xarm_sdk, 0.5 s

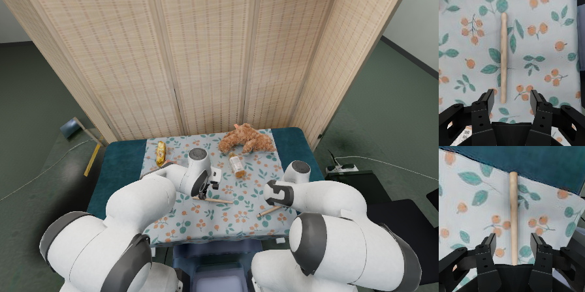R 326 -352 106, 1 0 -100, -95 -31 -1, 48. L 374 39 164, 1 0 -100, -98 18 -1, 49. Camera -77 -27 1094, 62 -2 -78, -6 -100 -2
right.set_servo_cartesian([326.0, -352.1, 105.9, -179.2, -0.1, -71.9])
right.set_gripper_position(476)
left.set_servo_cartesian([373.9, 39.5, 163.8, -179.6, -0.1, -100.6])
left.set_gripper_position(492)

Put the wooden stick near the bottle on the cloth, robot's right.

right.set_servo_cartesian([324.7, -356.6, 91.9, -180.1, -0.2, -71.1])
left.set_servo_cartesian([386.9, -0.7, 108.6, -180.0, 0.4, -101.2])
